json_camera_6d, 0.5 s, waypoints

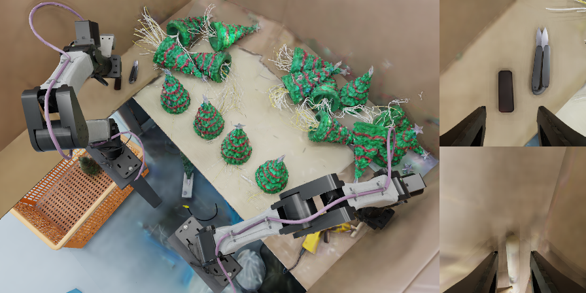R 422 217 951, 14 57 81, 70 52 -49, 25. L -348 -248 1050, 0 -10 99, 100 1 0, 40. Camera 989, 0 -36 -93
{"right": {"position": [0.422, 0.217, 0.951], "rotation": [0.701, -0.633, 0.328, 0.700, 0.523, -0.487], "gripper": 0.025}, "left": {"position": [-0.348, -0.248, 1.050], "rotation": [0.015, -0.995, -0.101, 1.000, 0.015, -0.001], "gripper": 0.040}}

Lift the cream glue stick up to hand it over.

{"right": {"position": [0.424, 0.222, 0.961], "rotation": [0.709, -0.631, 0.315, 0.688, 0.523, -0.502], "gripper": 0.024}, "left": {"position": [-0.346, -0.236, 1.039], "rotation": [-0.002, -0.999, -0.045, 1.000, -0.002, 0.000], "gripper": 0.040}}
